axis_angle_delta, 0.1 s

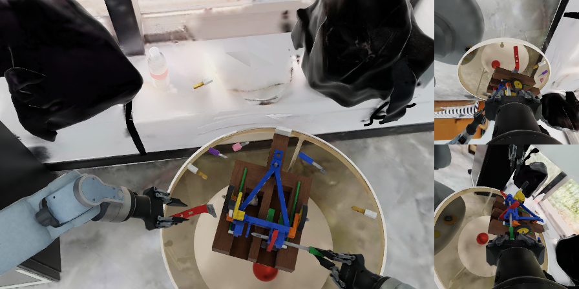R 389 -135 170, 29 74 -61, 85 10 52, 13. L 343 189 228, 34 -55 -76, 86 51 2, 32. Camera 129 17 1232, 37 15 -92, 39 -92 0

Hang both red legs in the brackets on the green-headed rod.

right rotation: 0.02 -1.00 -0.05 0.1; gripper: 0.8
left position: -0.6 2.4 -2.4; rotation: 0.14 0.01 0.99 3.5
